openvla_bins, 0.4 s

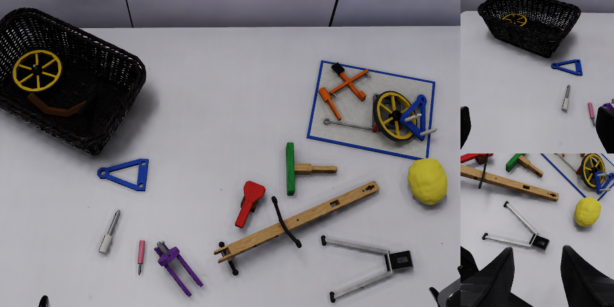R 263 158 665, -21 -28 93, 82 -57 1, 35. L -281 190 684, -3 -58 81, 100 -1 2, 100. Camera 931, 0 -40 -92

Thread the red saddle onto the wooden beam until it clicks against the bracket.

102 106 143 111 124 72 87 128 128 128 128 128 128 255
